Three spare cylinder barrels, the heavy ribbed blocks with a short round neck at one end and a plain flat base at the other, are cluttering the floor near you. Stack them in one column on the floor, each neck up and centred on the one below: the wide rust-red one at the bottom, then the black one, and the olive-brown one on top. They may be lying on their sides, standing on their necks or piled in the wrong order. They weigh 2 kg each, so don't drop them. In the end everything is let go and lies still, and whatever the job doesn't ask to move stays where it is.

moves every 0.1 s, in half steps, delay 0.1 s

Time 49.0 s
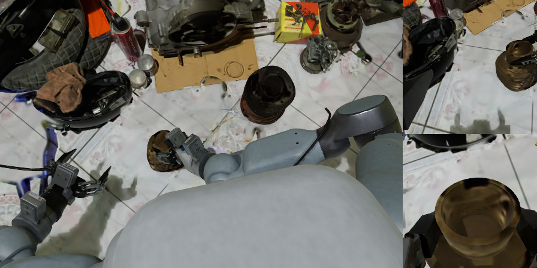C581 R469775291439569540567518572069e593683282 L432729275533564569590501456101e375597209

R467464500530476512490e502500500
R472466499528476514490
R480472496524480513490
R479470502522484510490
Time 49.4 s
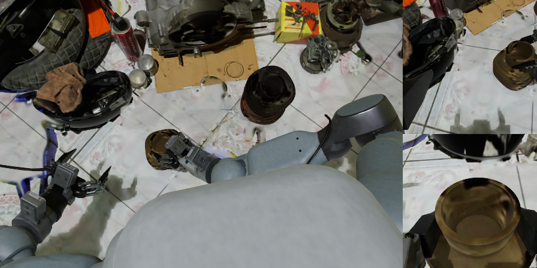C581 R467774290431560541555506583069e593682283 L432729275533564569590501456101e375597209

R476468506514490511490
R476468508506496509490
R475468505502498509490
R476468506502500509490
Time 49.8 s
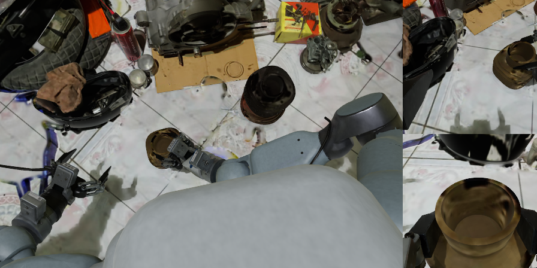C581 R467774290428556541550501586069e593682283 L432729275533564569590501456101e375597209

R476468506502500509490
R475468505502500509490
R475468503502500509490
R475468503502498509490
R475468503502498509490
R475468503502498509490
R476468506502500509490
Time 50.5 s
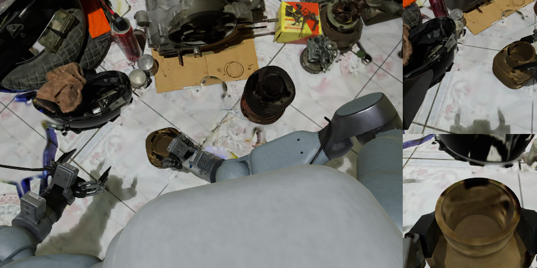C581 R467774290428556541550501587069e593682283 L432729275533564569590501456101e375597209

R476468506502500509490
R482464507502500509490
R488458510502500509490
R499444516502498509490
R506434524504498511490
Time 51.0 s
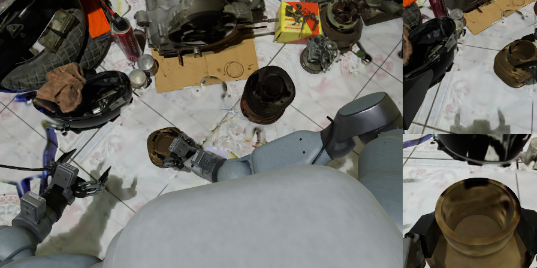C581 R469773290428556541550501586069e596680284 L432729275533564569590501456101e375597209

R519420530504500511490
R528410532504500511490
R534402533506498511490
R536398535506498511490e575442492
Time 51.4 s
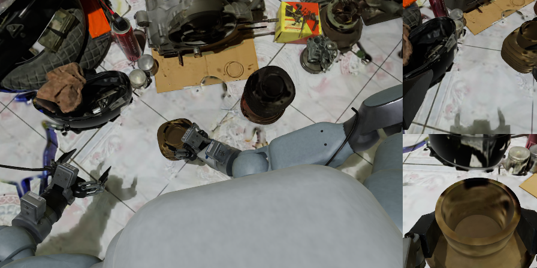C581 R479764296428555542551500586069e606672285 L432729275533564569590501456101e375597209

R538398536504498511490e576440484
R537396540504500513490
R535392541506498511490
R536390544508498512490
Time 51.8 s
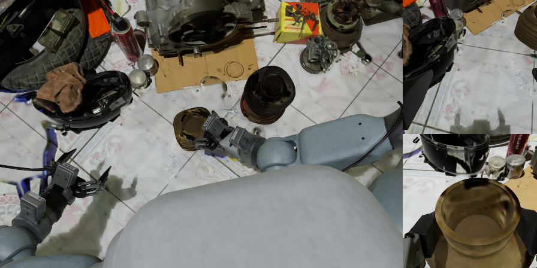C581 R493752302428555542550500586069e621659282 L432729275533564569590501456101e375597209

R536390544508500514490
R539394542508500514490
R537394542508500512490e558430452
R538392546508500512490e553432445
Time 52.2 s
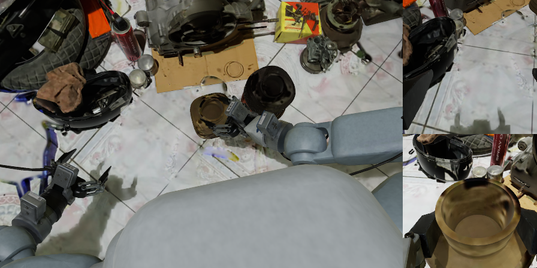C581 R506739309427553543550499586069e634644277 L432729275533564569590501456101e375597209

R540398544508498512490
R544406545508498512490
R542418547508500510490
R540430546508500510490
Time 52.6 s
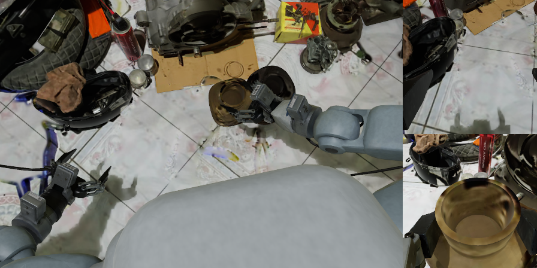C581 R521726317426552544550499586069e643630265 L432729275533564569590501456101e375597209

R529440538508500510490
R533450539508500510490
R542454545508500510490
R542458547511500508490
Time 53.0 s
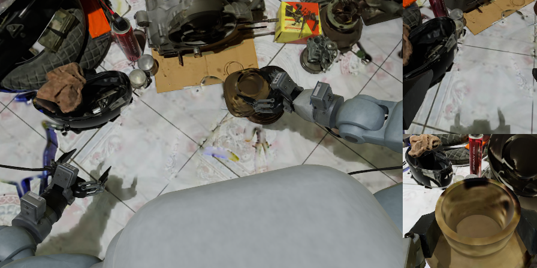C581 R532722322425550543550500587069e647623258 L432729275533564569590501456101e375597209

R545460550511500508490
R540460546509500508490
R536462546509500508490
R516462536509500508490
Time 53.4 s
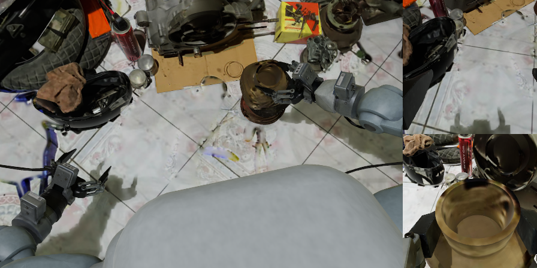C581 R543722328425549544550500586069e648620255 L432729275533564569590501456101e375597209

R508462530509500508490
R507462528509498508490
R510464532511500508490
R510464534511502508490
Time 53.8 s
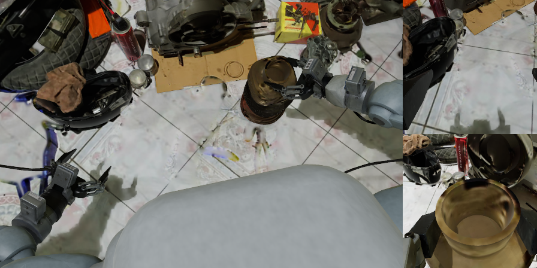C581 R548722330424548544550499587069e648619254 L432729275533564569590501456101e375597209

R501464527509500508490
R490472518507498505490
R486476518507500505490
R486478520509500508490
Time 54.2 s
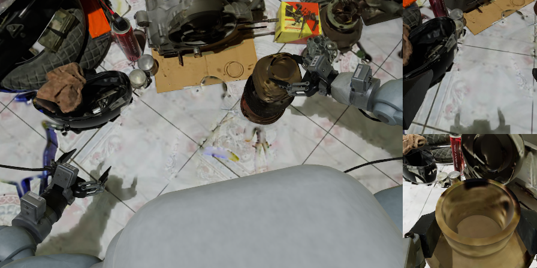C581 R550722331425548545550499586069e648619254 L432729275533564569590501456101e375597209

R487482516507500507490
R487484514507500505490
R487478514507498505490
R485470513507498507490
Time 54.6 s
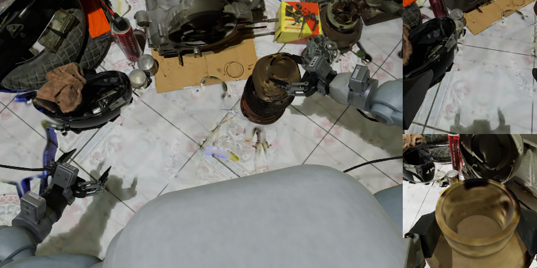C581 R550725332425548545551498586069e648620255 L432729275533564569590501456101e375597209

R485468513507500507490
R483466515507500507490
R483466513507500507490
R483466513507498507490
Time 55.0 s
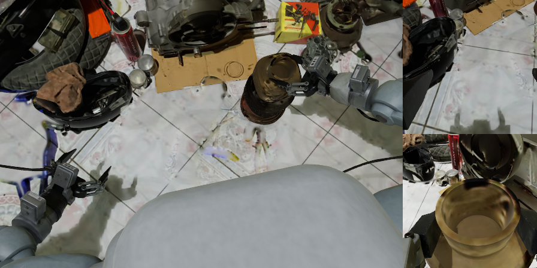C581 R550725332425548545551498586069e648620255 L432729275533564569590501456101e375597209

R483466513507498507490
R483466513507500507490
R485466515507500507490
R483466515507500507490
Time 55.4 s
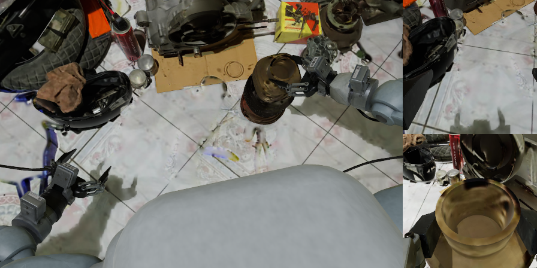C581 R550725332425548545550499586069e648620255 L432729275533564569590501456101e375597209

R483466513507500507490
R485466515507500507490
R483466513507500507490
R483468513507498507490
